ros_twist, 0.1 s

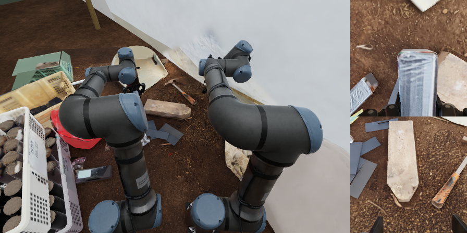R 626 -278 243, 14 46 -88, 95 -30 0, 88. L 674 134 144, -1 0 -100, 27 -96 0, 41. Camera -106 -62 919, 62 -4 -79, -7 -100 0

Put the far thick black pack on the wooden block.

right_twist: {linear: {x: 0.000, y: 0.000, z: 0.000}, angular: {x: 0.00, y: 0.00, z: 0.00}}
right_gripper: {position: 0.088}
left_twist: {linear: {x: 0.000, y: -0.168, z: -0.004}, angular: {x: 0.00, y: 0.02, z: 1.27}}
left_gripper: {position: 0.001}
